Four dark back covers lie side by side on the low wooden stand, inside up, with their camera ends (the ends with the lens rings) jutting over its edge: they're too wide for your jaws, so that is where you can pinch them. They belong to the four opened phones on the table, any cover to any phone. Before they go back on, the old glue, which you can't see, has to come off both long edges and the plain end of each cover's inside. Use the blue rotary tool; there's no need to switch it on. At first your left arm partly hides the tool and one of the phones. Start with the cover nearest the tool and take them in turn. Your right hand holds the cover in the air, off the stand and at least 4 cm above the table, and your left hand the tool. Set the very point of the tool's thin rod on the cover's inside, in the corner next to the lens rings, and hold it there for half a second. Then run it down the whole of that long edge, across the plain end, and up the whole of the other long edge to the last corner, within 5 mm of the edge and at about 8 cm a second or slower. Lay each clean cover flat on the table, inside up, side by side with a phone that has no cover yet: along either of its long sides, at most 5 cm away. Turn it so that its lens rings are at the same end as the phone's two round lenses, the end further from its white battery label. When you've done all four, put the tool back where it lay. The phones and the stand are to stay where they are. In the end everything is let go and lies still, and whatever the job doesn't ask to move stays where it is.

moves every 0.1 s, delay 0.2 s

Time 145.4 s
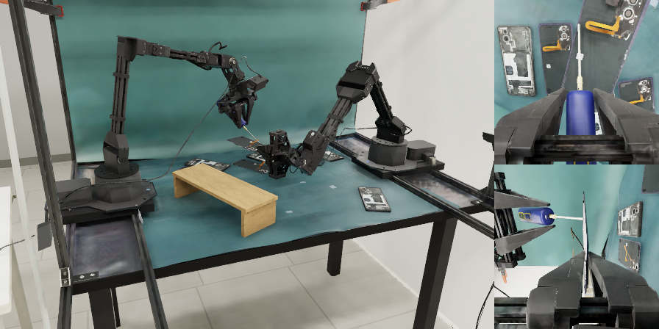C521 R513607567444501583501600500002 L500595582524597498436514424027

L507501489
L505501492498500500490
L503501493
L504501493
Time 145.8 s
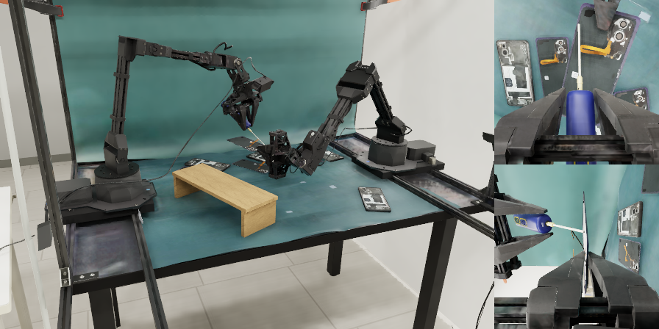C521 R513607567444501583501600500002 L503595578524597497436513425027

L503502494
L503502493
L503502493
L502502494
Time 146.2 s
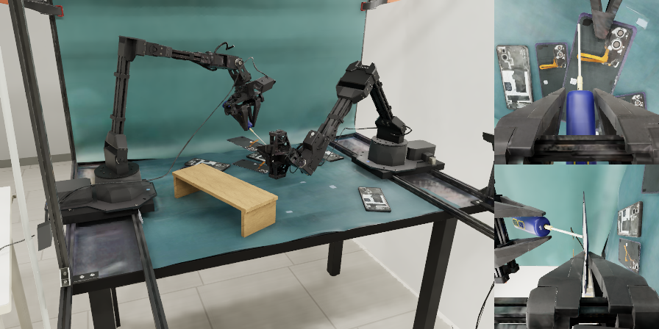C521 R513607567444501583501600500002 L505594576524597496436513424027

L502503494
L501503495
L500502497
L499502498
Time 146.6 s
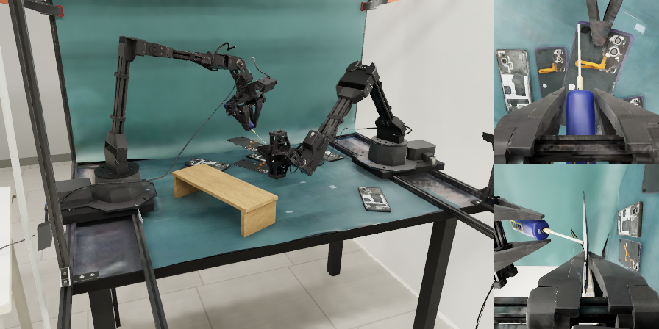C521 R513607567444501583501600500002 L506594574524597496436513425027

L498503499
L498502499
L498503499
L499502499
L499502499
L499502499
L499502499
L499502499
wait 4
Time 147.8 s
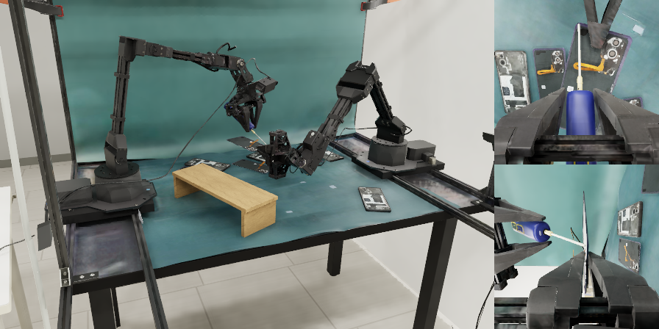C521 R513607567444501583501600500002 L506595574523597496436512424027

L502491503
L505482506500500499490
R502501500499498499499 L507469510502499496490
R504501499499496499499 L507462513503498494490
R503499498499496500499 L505467512503498495490
R507497495498490499499 L497470509505492492490
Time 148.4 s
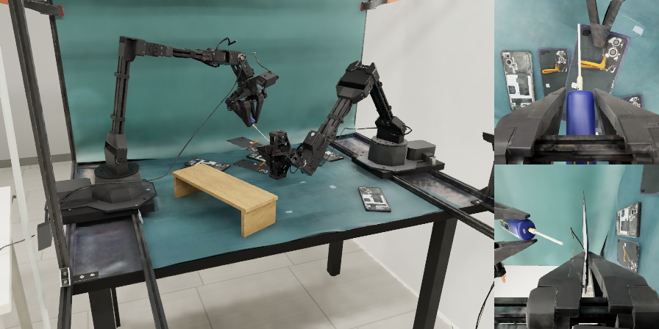C521 R514608567443502582502600500002 L507588575525597497435514425027

R511498492496484498499 L491473506508488489490
R515498489495480497499 L484477504509485486490
R517499489496478497499 L480483502509484486490
R518499490497478496499 L478488501508483485490
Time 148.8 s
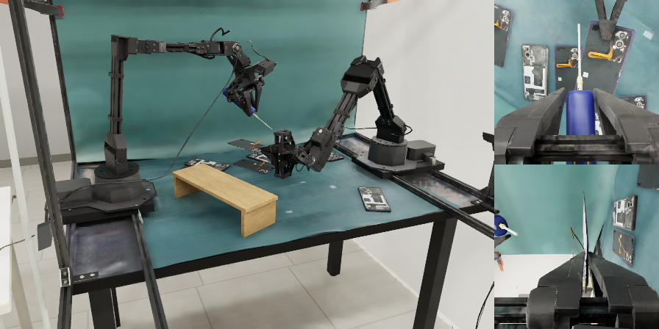C521 R517608566432506573505600497002 L506580575535593506446526420027

R518500491497478495499 L476492501508483485490
R518501491497478495499 L476495500507483485490
R518502490497477495499 L475498499507484484490
R519503490498477495499 L474501498506484484490
